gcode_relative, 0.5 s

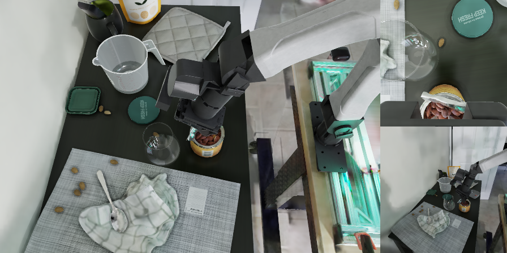R 311 34 79, 33 -3 -94, -15 -99 -2, 17. Camera 325 349 703, 4 -46 -89, -100 -8 0

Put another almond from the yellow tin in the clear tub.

G91 G1 X3.0 Y0.5 Z-13.8 A-0.7 B-2.8 C0.9 S18.6
